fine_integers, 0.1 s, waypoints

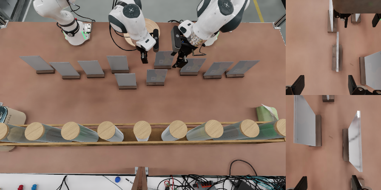R 325 35 240, -3 19 -98, 100 1 -3, 75. L 404 180 325, 3 -36 -93, -100 -2 -2, 75. Camera 874 19 1046, -35 0 -94, -1 100 0
32468,3484,23987,-20970,-21180,-1757,7508,40439,18036,32496,20475,-20157,3983,7526

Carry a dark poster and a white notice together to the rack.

36617,-3686,24309,-20300,-20705,-3092,7535,39384,13935,28576,20320,-19917,3956,7480
